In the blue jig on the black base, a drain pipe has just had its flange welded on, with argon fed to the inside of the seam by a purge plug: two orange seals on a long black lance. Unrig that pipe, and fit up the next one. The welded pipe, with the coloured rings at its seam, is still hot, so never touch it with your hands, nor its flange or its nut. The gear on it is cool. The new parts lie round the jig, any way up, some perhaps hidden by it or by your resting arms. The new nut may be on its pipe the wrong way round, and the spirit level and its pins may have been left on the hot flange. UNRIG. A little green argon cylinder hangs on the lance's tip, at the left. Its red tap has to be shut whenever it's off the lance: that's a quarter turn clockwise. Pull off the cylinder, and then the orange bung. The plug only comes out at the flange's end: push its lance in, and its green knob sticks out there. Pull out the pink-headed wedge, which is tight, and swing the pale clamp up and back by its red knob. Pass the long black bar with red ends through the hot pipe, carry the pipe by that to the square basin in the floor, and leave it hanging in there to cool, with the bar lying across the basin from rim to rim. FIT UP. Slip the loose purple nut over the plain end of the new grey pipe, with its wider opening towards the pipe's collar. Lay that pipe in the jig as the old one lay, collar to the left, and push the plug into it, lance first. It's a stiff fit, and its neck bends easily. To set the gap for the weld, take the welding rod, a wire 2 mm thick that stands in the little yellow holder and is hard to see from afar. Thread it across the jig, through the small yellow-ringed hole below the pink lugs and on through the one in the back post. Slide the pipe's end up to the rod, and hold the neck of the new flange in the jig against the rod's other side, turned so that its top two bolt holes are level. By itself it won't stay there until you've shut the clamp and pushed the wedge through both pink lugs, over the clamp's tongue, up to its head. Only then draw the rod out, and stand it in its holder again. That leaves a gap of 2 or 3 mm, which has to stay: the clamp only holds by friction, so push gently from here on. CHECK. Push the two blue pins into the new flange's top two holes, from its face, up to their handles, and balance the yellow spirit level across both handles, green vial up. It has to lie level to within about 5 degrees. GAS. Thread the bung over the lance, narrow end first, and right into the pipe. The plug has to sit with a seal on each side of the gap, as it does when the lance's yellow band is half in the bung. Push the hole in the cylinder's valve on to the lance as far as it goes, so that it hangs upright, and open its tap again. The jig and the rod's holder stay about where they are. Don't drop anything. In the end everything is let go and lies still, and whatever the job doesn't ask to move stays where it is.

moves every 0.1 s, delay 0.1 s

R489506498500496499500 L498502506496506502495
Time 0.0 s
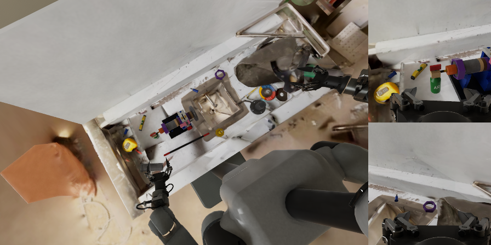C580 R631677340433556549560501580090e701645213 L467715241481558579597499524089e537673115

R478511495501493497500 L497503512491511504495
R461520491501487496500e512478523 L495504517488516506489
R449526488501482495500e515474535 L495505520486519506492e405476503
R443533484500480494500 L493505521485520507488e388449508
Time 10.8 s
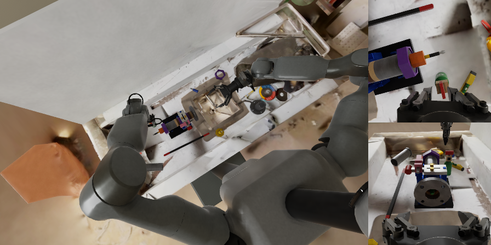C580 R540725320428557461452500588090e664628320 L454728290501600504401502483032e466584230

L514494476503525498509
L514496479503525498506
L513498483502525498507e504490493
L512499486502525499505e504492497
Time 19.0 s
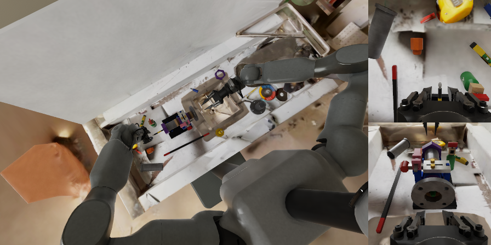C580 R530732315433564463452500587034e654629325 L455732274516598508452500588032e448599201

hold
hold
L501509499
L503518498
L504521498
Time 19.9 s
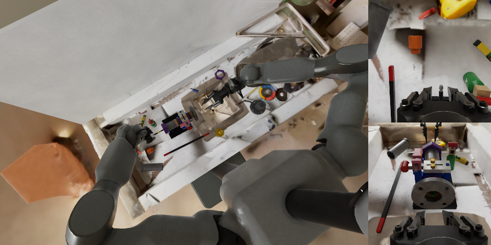C580 R530733315433564463451500587034e654630325 L457741274516598508452501588032e447602205

L500501501501500500469
L500500501500500500480
L500500500500500500494
L500500500500500500494
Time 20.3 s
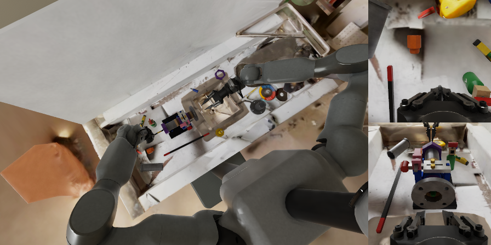C580 R530733315433564463451500587034e654630325 L457741274516598508452500588007e447603205

L500500500500500500494
L505501503
L511501506
L515501509
L517500510
L517500510
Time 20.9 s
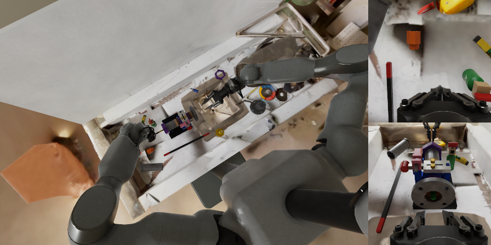C580 R530733315433564463451500587034e654630325 L460742276515599508452500588008e448603208

L517500510
L517500509
L517500509
L512500506501500499522
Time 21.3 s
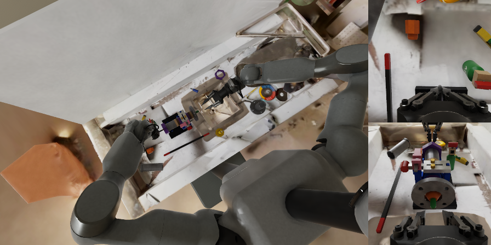C580 R530733315433564463451500587034e654630325 L465742279515599508452500588008e448603211

L507499503501500499522
L503500501500500499517
L501500500500500500505
hold
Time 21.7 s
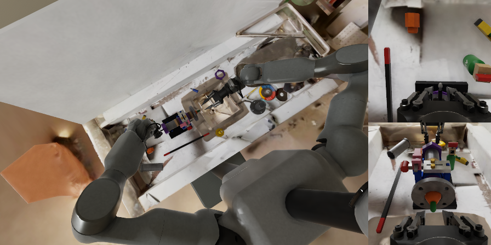C580 R530733315433564463451500587034e654630325 L467742281516598508452501587027e449603211

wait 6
R493507496 L497488498
R486514492500501500500 L493477496
R482518487 L495465496500500500505
R482518486 L501458496500500500505
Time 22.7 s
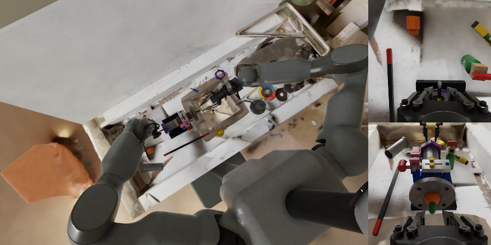C580 R528735314432564463452499588034e652631326 L466737280516598509452500588028e449601209

R487513490 L513459501500501501508
R492508494 L522465504499500501506
R496503499500501500467 L539476508498501502507
R498501500500501500467 L550484512499501503505
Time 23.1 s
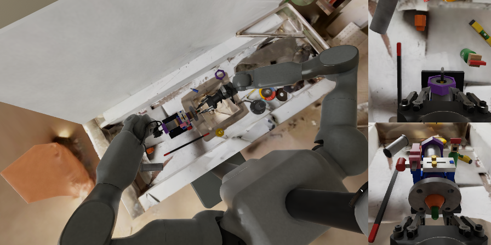C580 R522741310432564463452500588028e646634328 L471720281513599507451500587036e451591205

R499500500500501500479 L560493512498502502500
R500500499500500500489 L560498511498501502500
R500499499499500500488 L549501508498501502500
R500499499499500500488 L538501505e519489531
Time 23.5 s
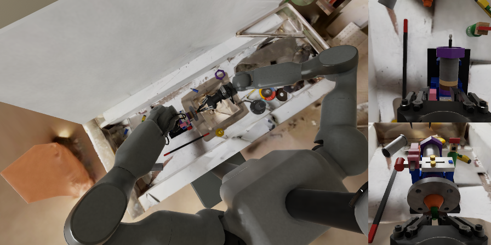C580 R522741310432564464453500588013e646634328 L493717286509599505451500587040e456588215

L519501503e515489520
L504501500
R507500503
R514500507
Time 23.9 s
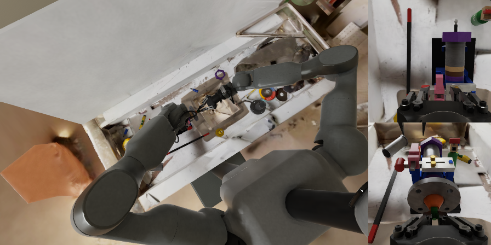C580 R522741310432564463452500588013e646634327 L500717287509600504452500588040e460585222

R520500511 Le509490507
R522501512 Le512487508
R523502513 L497499500
R523502513 L498500500
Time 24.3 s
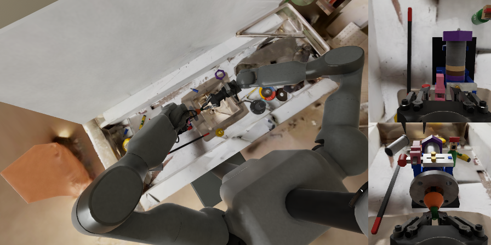C580 R528740313432563463452500588013e650634326 L501718287509600504452501588040e463582224

R523502514
R524503514 Le510491506
R532503519 Le512489507
R540503524 L497499500
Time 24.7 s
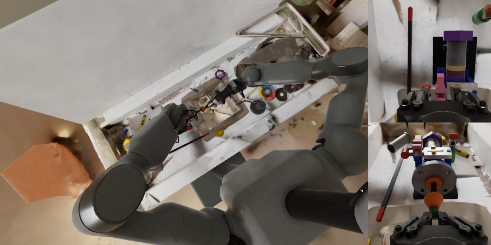C580 R537740317432563462451500587013e656633324 L501718287509599504452501588040e465581225

R546502528 L498500500
R548500531
R549501532
R549501532 Le508494505
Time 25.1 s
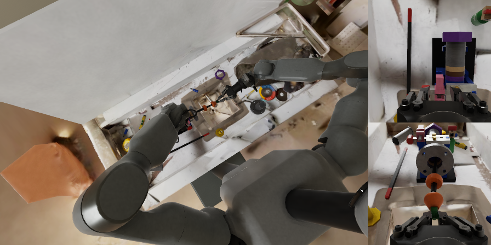C580 R554740327432563462451501587013e665632319 L500718287509600504452501588040e466579226

R549501531 Le509493505
R549501531 L498499500
R541502526
R534502521
